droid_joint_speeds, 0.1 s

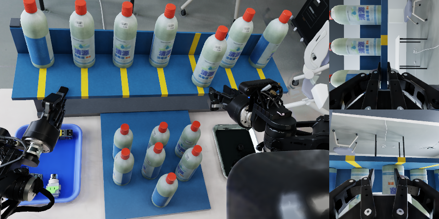R joints 124 -37 -31 112 -37 -9 -44, 486 -124 359, 84 16 -52, -18 98 0, 43. L joints -42 61 -16 -99 5 10 -35, 488 302 324, 96 -29 1, 0 -1 -100, 14. Camera -7 193 994, 54 -20 -82, -10 -98 17

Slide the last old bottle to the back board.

[0.22, 0.20, -0.31, 0.00, 0.24, -0.20, 0.17, 0.52, 0.00, 0.00, 0.00, 0.00, 0.00, 0.00, 0.00, 1.00]
